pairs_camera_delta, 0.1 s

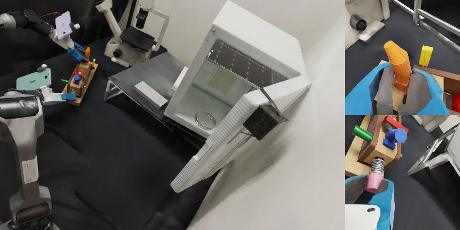R -452 -72 1040, 22 -15 96, 93 -26 -25, 26. L -443 -295 1211, 56 31 77, 32 77 -55, 22. Camera 867, 37 -66 -66

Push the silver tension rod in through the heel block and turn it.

R: position x=-2 y=-3 z=+4 rotation rx=-0.1 ry=+0.2 rz=+0.5 grip=-18 | L: position x=+0 y=+0 z=+0 grip=-16
